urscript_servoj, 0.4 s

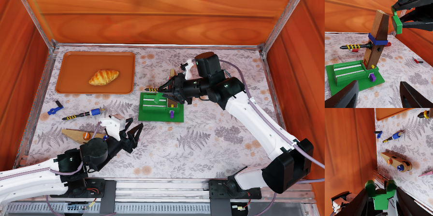R joints 32 81 75 -34 -41 57, 278 -15 290, 16 85 -50, -4 -50 -87, 31. L joints -71 36 20 5 -32 -23, 180 79 238, 78 -61 -16, -55 -78 30, 44. Camera -146 5 957, 48 -2 -88, 0 -100 3
servoj([0.5567, 1.4202, 1.3071, -0.5952, -0.7120, 1.0004]) # right
rq_move(169) # right
servoj([-1.2326, 0.6292, 0.3543, 0.0938, -0.5555, -0.4073]) # left
rq_move(131) # left

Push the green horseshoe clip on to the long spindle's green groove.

servoj([0.5567, 1.4202, 1.3071, -0.5979, -0.7120, 1.0004]) # right
rq_move(255) # right
servoj([-1.3802, 0.8431, 0.4530, 0.3313, -0.8584, -0.5055]) # left
rq_move(134) # left
